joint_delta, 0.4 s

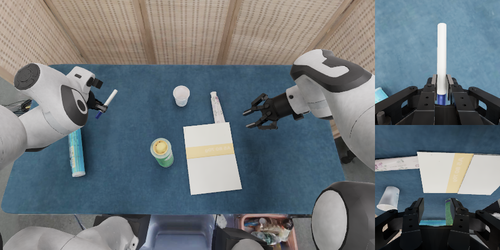R joints 16 15 -24 -124 46 107 -9, 484 -182 168, -20 66 -73, -95 -31 -1, 40. L joints -7 -3 24 -151 -21 159 8, 453 383 147, 24 -8 -97, -30 -95 0, 13. Camera 170 14 861, 34 4 -94, 15 -99 2

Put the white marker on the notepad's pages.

R538472515520456527572500 L455445425502562448452487
